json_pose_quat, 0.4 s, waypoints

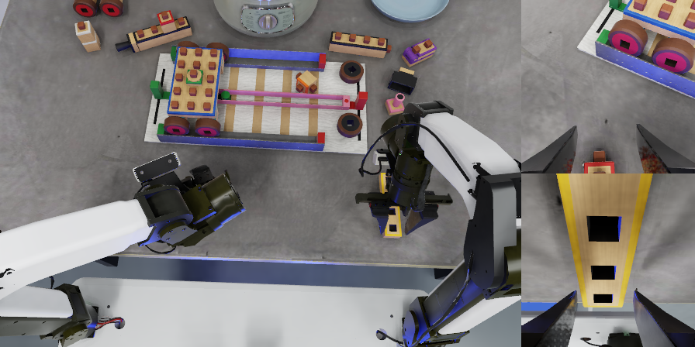R 181 -267 31, -49 0 -87, 0 -100 0, 42. L 243 132 96, 62 27 -73, 43 -90 3, 43. Camera -2 -28 795, 35 2 -94, 3 -100 -1
{"right": {"position": [0.181, -0.267, 0.031], "rotation": [0.000, -0.967, 0.000, 0.254], "gripper": 0.042}, "left": {"position": [0.243, 0.132, 0.096], "rotation": [0.067, -0.907, -0.210, -0.360], "gripper": 0.043}}

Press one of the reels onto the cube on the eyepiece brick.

{"right": {"position": [0.236, -0.262, 0.069], "rotation": [0.012, -0.978, -0.030, 0.205], "gripper": 0.043}, "left": {"position": [0.382, 0.153, 0.119], "rotation": [0.064, -0.909, -0.191, -0.364], "gripper": 0.044}}
